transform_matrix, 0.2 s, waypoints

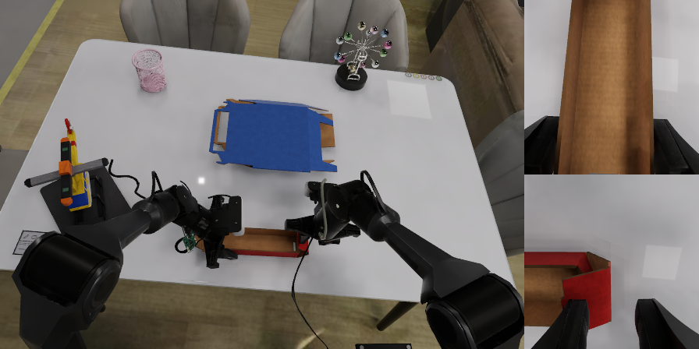R 292 -127 61, 1 9 -100, 1 -100 -9, 30. L 290 57 26, 1 -54 -84, -100 -2 0, 56. Camera 6 47 814, 51 -6 -86, 3 -100 9
right matrix: 1.000 0.012 0.007 0.292 0.011 -0.996 0.093 -0.127 0.008 -0.092 -0.996 0.061; gripper: 0.030
left matrix: 0.012 -1.000 0.013 0.290 -0.843 -0.017 -0.537 0.057 0.537 -0.004 -0.844 0.026; gripper: 0.056

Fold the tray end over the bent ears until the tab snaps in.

right matrix: 1.000 0.012 0.007 0.292 0.012 -0.997 0.077 -0.125 0.008 -0.077 -0.997 0.060; gripper: 0.036
left matrix: 0.010 -1.000 0.014 0.290 -0.843 -0.016 -0.537 0.057 0.537 -0.006 -0.843 0.026
